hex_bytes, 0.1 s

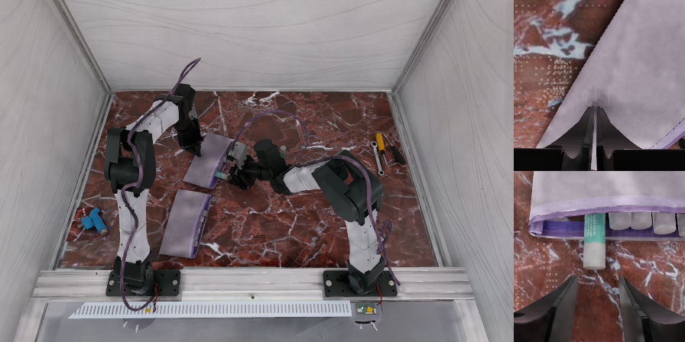R -70 911 512, -83 46 31, 35 -1 94, 34. L -193 906 606, 15 97 17, 97 -18 18, 0. Camera 941, 1 86 50, 100 -1 0

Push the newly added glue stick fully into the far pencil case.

7D97F386B7F07D582FF83800800800800800800FFF
